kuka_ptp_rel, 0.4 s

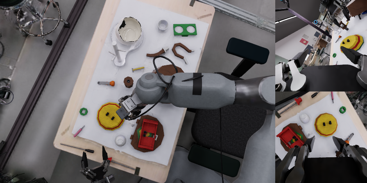R joints -147 -22 103 101 38 -33 -52, 462 -227 119, 15 34 -93, 97 -22 7, 62. L joints 67 -57 3 -111 31 -8 0, 462 -26 164, 74 -68 1, -39 -44 -81, 100. Camera 399 -233 1037, 8 -11 -99, -78 -62 1

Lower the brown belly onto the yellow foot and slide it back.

R: PTP_REL {A1 2.73, A2 -6.67, A3 -4.68, A4 -3.73, A5 0.48, A6 0.82, A7 -0.33}
L: PTP_REL {A1 -1.29, A2 0.21, A3 2.02, A4 -0.72, A5 4.33, A6 -0.46, A7 0.32}
